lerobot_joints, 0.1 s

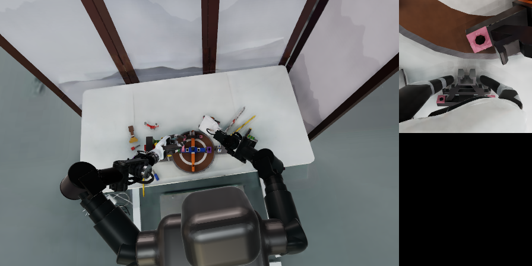R joints 70 4 -23 36 -102 -10 -4, 533 -46 14, 23 -13 -97, 48 87 0, 34, tips -31 128 185, -36 177 193, -34 130 137, -57 133 135, -75 133 133. L joints -100 39 39 -110 -44 16 -19, 409 70 220, 25 -97 6, 83 18 -52, 25, tips 47 129 181, 54 170 189, 48 129 136, 70 130 131, 89 132 128. Camera 40 19 1244, 36 -2 -93, -8 -100 -2
{"right_j1.pos": 69.6, "right_j2.pos": 3.8, "right_j3.pos": -23.3, "right_j4.pos": 36.1, "right_j5.pos": -102.4, "right_j6.pos": -10.0, "right_j7.pos": -4.0, "right_grip.pos": 37, "right_thumb_x.pos": -31.2, "right_thumb_y.pos": 128.0, "right_thumb_z.pos": 184.7, "right_index_x.pos": -36.4, "right_index_y.pos": 176.9, "right_index_z.pos": 192.6, "right_middle_x.pos": -34.4, "right_middle_y.pos": 130.3, "right_middle_z.pos": 137.1, "right_ring_x.pos": -57.1, "right_ring_y.pos": 132.6, "right_ring_z.pos": 135.4, "right_little_x.pos": -75.4, "right_little_y.pos": 132.6, "right_little_z.pos": 133.3, "left_j1.pos": -99.5, "left_j2.pos": 38.9, "left_j3.pos": 38.7, "left_j4.pos": -110.1, "left_j5.pos": -44.2, "left_j6.pos": 16.3, "left_j7.pos": -19.4, "left_grip.pos": 27, "left_thumb_x.pos": 47.2, "left_thumb_y.pos": 128.9, "left_thumb_z.pos": 181.4, "left_index_x.pos": 53.8, "left_index_y.pos": 169.8, "left_index_z.pos": 189.5, "left_middle_x.pos": 47.9, "left_middle_y.pos": 129.1, "left_middle_z.pos": 135.6, "left_ring_x.pos": 69.6, "left_ring_y.pos": 130.2, "left_ring_z.pos": 131.1, "left_little_x.pos": 88.6, "left_little_y.pos": 132.1, "left_little_z.pos": 128.1}

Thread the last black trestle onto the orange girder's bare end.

{"right_j1.pos": 69.4, "right_j2.pos": 4.2, "right_j3.pos": -23.3, "right_j4.pos": 35.1, "right_j5.pos": -102.4, "right_j6.pos": -10.0, "right_j7.pos": -3.5, "right_grip.pos": 22, "right_thumb_x.pos": -30.6, "right_thumb_y.pos": 129.8, "right_thumb_z.pos": 184.0, "right_index_x.pos": -35.6, "right_index_y.pos": 171.8, "right_index_z.pos": 191.7, "right_middle_x.pos": -34.4, "right_middle_y.pos": 130.3, "right_middle_z.pos": 137.1, "right_ring_x.pos": -57.1, "right_ring_y.pos": 132.6, "right_ring_z.pos": 135.4, "right_little_x.pos": -75.4, "right_little_y.pos": 132.6, "right_little_z.pos": 133.3, "left_j1.pos": -99.5, "left_j2.pos": 38.9, "left_j3.pos": 38.7, "left_j4.pos": -110.1, "left_j5.pos": -44.2, "left_j6.pos": 16.3, "left_j7.pos": -19.4, "left_grip.pos": 29, "left_thumb_x.pos": 47.1, "left_thumb_y.pos": 129.4, "left_thumb_z.pos": 181.1, "left_index_x.pos": 53.7, "left_index_y.pos": 169.0, "left_index_z.pos": 189.3, "left_middle_x.pos": 47.9, "left_middle_y.pos": 129.1, "left_middle_z.pos": 135.6, "left_ring_x.pos": 69.5, "left_ring_y.pos": 130.2, "left_ring_z.pos": 130.9, "left_little_x.pos": 88.6, "left_little_y.pos": 132.1, "left_little_z.pos": 128.1}
